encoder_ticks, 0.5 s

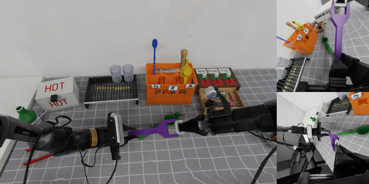R joints 8 86 -35 81 55 -70, 249 -82 165, 16 84 -52, 42 -53 -73, 3. L joints -15 107 -27 61 -52 10, 276 69 80, 33 -80 -50, -89 -10 -44, 18. Camera 11 35 589, 66 2 -75, 0 -100 -3
2141,3029,1648,2964,2672,1246,3,1877,3263,1736,2747,1458,2165,18

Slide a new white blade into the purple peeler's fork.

2171,3048,1647,2998,2650,1226,0,1876,3264,1737,2744,1458,2167,0
